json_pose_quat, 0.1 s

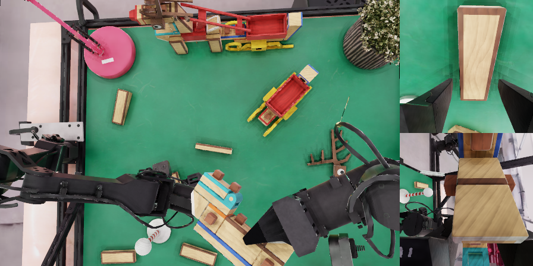R -108 -39 384, -46 86 -23, 8 30 95, 31. L -123 145 22, -24 -8 -97, 31 -95 0, 48. Camera 13 -20 822, 5 13 -99, 0 -99 -13
{"right": {"position": [-0.108, -0.039, 0.384], "rotation": [0.214, 0.112, -0.776, -0.582], "gripper": 0.031}, "left": {"position": [-0.123, 0.145, 0.022], "rotation": [0.020, 0.979, 0.154, -0.128], "gripper": 0.048}}

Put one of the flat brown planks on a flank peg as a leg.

{"right": {"gripper": 0.017}, "left": {"position": [-0.124, 0.145, 0.018], "rotation": [0.018, 0.979, 0.157, -0.130], "gripper": 0.046}}
